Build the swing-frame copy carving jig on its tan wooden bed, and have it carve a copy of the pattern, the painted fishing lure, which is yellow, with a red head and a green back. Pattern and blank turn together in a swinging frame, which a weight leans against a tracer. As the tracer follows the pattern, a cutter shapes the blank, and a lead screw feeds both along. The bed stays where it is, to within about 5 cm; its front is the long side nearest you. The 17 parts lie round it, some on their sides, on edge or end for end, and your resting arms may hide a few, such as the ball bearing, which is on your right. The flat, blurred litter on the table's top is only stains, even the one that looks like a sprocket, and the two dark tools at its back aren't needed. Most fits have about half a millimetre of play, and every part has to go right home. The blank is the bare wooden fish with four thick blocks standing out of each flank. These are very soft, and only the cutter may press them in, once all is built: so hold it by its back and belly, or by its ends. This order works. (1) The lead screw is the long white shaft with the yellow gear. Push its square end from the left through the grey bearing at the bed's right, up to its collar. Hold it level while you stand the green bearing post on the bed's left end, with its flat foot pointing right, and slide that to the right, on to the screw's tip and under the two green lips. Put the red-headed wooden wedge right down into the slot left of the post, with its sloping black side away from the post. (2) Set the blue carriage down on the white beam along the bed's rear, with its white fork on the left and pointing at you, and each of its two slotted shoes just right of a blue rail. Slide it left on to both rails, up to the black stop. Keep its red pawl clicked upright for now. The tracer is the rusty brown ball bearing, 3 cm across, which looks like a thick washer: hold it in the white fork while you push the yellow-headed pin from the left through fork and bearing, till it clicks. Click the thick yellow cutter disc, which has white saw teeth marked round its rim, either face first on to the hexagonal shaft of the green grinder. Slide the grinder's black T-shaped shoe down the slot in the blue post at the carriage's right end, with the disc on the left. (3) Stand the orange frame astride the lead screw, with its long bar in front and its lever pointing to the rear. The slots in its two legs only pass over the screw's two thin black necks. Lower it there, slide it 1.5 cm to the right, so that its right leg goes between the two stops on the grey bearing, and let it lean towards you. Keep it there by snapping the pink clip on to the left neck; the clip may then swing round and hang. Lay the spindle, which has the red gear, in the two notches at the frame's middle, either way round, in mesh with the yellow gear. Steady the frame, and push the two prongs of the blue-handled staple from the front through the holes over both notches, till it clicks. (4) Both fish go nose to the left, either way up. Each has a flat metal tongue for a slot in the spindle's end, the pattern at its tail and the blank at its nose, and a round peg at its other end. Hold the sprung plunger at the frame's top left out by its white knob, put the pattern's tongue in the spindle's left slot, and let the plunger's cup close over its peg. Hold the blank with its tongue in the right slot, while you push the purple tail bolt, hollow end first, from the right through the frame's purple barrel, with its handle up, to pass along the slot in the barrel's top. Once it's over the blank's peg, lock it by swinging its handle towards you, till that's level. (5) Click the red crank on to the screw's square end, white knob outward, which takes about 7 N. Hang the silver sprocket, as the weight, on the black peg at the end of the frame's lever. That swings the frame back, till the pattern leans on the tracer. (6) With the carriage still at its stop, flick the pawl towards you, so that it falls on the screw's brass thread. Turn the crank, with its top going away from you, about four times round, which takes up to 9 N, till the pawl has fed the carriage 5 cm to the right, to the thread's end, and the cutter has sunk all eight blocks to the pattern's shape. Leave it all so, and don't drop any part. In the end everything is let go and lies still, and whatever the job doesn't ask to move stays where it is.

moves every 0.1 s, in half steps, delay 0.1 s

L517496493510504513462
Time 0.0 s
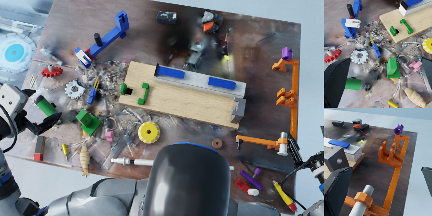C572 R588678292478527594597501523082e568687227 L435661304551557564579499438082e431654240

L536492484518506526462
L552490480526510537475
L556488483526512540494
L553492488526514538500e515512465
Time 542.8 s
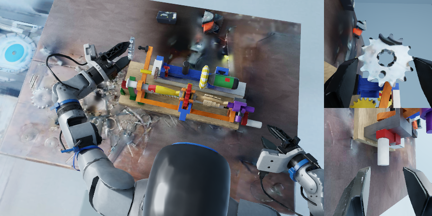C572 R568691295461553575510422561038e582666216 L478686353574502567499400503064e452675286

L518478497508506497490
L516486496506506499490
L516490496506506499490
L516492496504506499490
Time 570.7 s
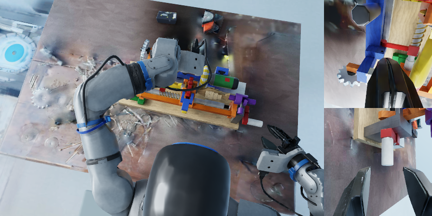C572 R568691295461553575510422561038e582666216 L504680334505597523489523403000e469632297

L519456495510494470500
L527466490512494462500
L530474487514496457500
L534478485513496455500
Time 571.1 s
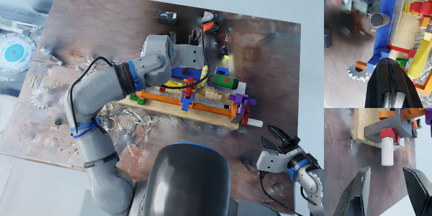C572 R568691295461553575510422561038e582666216 L506673333520594529498530405000e465632296

L536474484515496455500
L538470484517498455500
L540468482517500455500
L542466481517500455500
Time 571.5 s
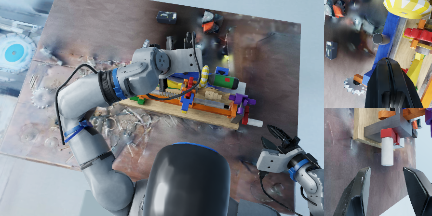C572 R568691295461553575510422561038e582666216 L511671331542583537510536407000e458638295

L543466477517502455500
L545464475519502453500
L548464470519506453500
L555462465519508451500e483536493
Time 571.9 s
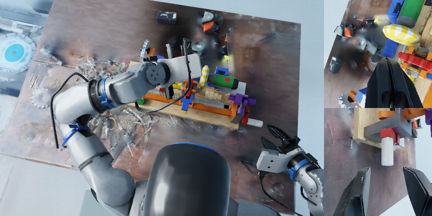C572 R568691295461553575510422561038e582666216 L517668328561566544521540411000e454646294

L560466454515510451500e489534494
L566474441509514452500
L567492435502514461500
L565504433499514468500
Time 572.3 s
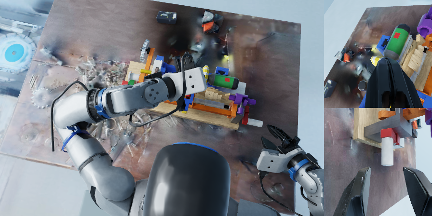C572 R568691295461553575510422561038e582666216 L527664321577545545528539412000e452653293

L555512439496512476500
L549526440491508483500
L545538438488506488500
L541546439486504490500
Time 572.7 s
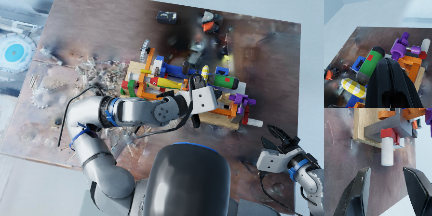C572 R568691295461553575510422561038e582666216 L536667311585534539528533410000e457661295

L535548438485498492500
L533550436485494492500
L530550435483492493500
R497504505 L516564449486488498500
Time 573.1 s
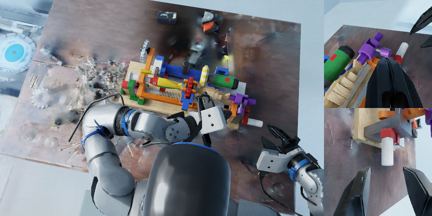C572 R568691295461553575510422561038e582666216 L543675301586533539532523408000e464671294

R494506511 L506574461488486504500
R494506513 L500570472491486505500
R494508513 L488566486495484509500
R492508513 L476568504498480512500
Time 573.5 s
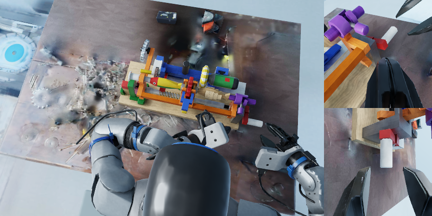C572 R568692296460553575510421561038e582667217 L543686296581538544541517410000e468680290

R494508513 L473566508498480512500
R494508515 L470554515502478512500
R493508517 L469544519503478510500e484508486
R494508513 L479526509503486506500e489500496
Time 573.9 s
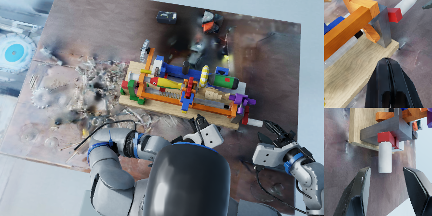C572 R566692299460553575510421561038e583668219 L538697299571544555552521417000e466684285

R496510511500502500500 L481518509505488503500
R496508511 L483512511505488503500
R494506513 L480512515505486503500
R497506509 L486510504502492502500
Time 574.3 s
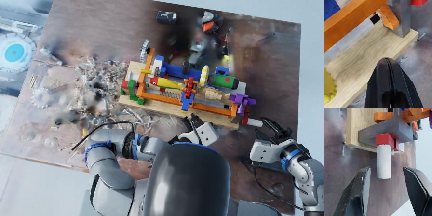C572 R565693301460553575510421561038e583669221 L534700303563544564559526424000e464684285

R497506509 L490508503502494500500
R497504509 L492504501502494500500
R497502509 L490504503502494500500
R499504506 L492504499502496500500
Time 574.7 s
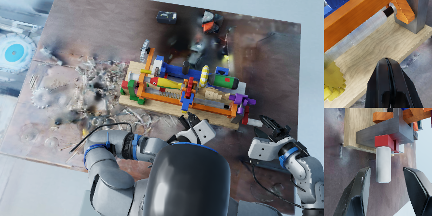C572 R565694302461553575510421561038e583670223 L532701306558544569564529428000e463684284

R499504506 L494504501502496500500
R497502507 L496504499500496500500
R497502507502500500500 L496504499500496500500
R497502505 L495504497500498500500
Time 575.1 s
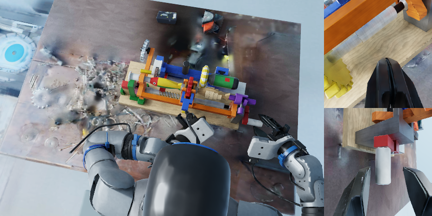C572 R565694303461553575510421561038e583671223 L530702308554543572566531432000e463684284

R497502505 L499502494
L501500494
L505500491
L505500491
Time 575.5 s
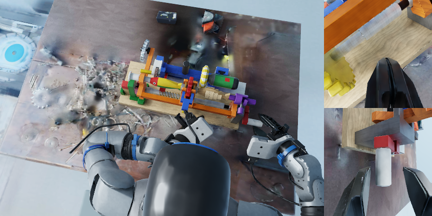C572 R564695303461553575511421561038e583671224 L529702308553543573567532433000e462684283

L504500489
L504498489
L504498489
L506498489
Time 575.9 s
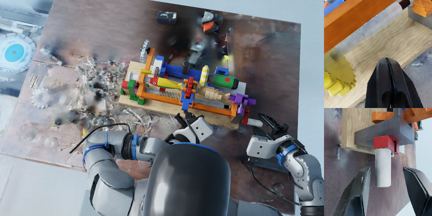C572 R564695304461553575510421560038e583671224 L529702309553543573567532433000e462684283

L504498489
L506500489
L506500489
L506500489
L506500489
L506498489
L506498489
L504500489
L504500489
L504498489
L506498489
L506498489
L504500489
L504500489
L504500489
L504500489
L504500489
R500500498500500500492 L513510492
R500502498500500500492 L519520495
R500502498500500500495 L520528501500502498500
L517530504
L512522502
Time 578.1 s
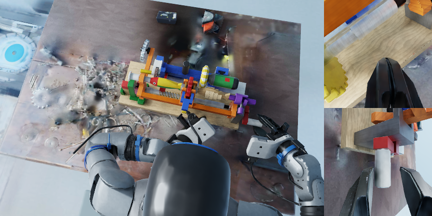C572 R564695304461552576510421560031e583671224 L531705309553542573567531433000e464685283

L508516499
R500502498500500500476 L503516491498504502500
R500500498500500500476 L500518486496504503500
R500500500500500500488 L497522482493504505500
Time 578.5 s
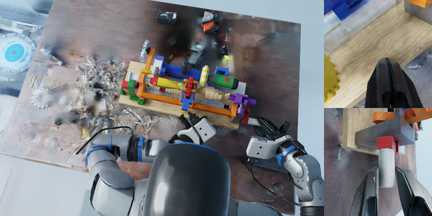C572 R564695303461552576510421560018e583671224 L532708309553542573567532433000e464686282

R500498500500500500491 L495526483491504507500
R500498500500500500491 L495530481489506510500
R500498500500500500491 L495532479489506510500
L492536477490506512500
L492538477488506512500
L490540477488506512500
L490542473486506514500
L490544471486508514500
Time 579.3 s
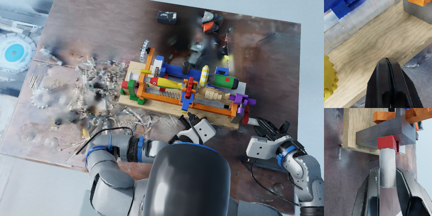C572 R564695303461553575510421560017e583671224 L532708309554542573567531433000e464686282

L490544471486508514500
L492544473486508514500
L492544473486508514500
L492544471486508514500
L492542471486508514500
L492542473486508514500
L492542471486508514500
L492542471486508514500
L492542471486508514500
L492542473486508514500
R495488507506498501490 L487550468484508517500
R490476512510496502490 L484558464481510519500
R493468517510496502490 L487556466483510519500
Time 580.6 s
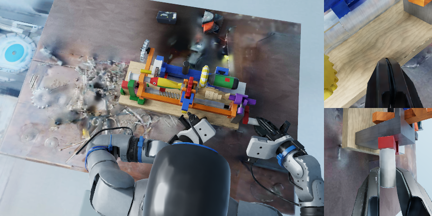C572 R564695304461552576510421560017e583671224 L532708309554542573567531433000e464686282

R495466521507498503490 L487554466483510519500
R498468525 L487554466483510519500
R500472524 L487554466483510519500
R502478528502500502490 L487554466483510519500
